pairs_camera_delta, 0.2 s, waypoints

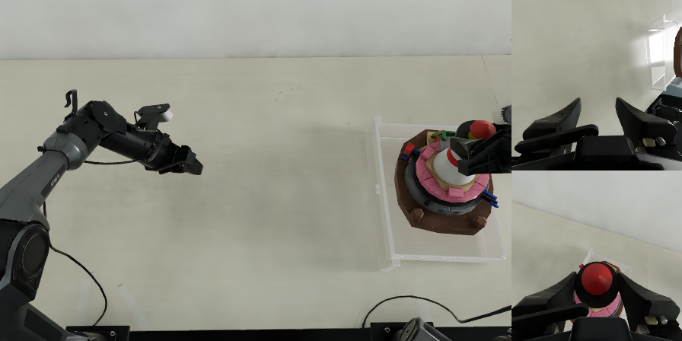R 364 -54 630, -21 -34 92, 94 -32 9, 66. L -144 -8 786, 54 32 78, 81 6 -58, 57. Camera 834, 0 -42 -91

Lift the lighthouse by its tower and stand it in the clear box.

R: position x=+7 y=-17 z=-6 rotation rx=+3.6 ry=-4.5 rz=+2.5 grip=-12 | L: position x=+0 y=+0 z=+0 rotation rx=+0.0 ry=+0.0 rz=+0.1 grip=+1
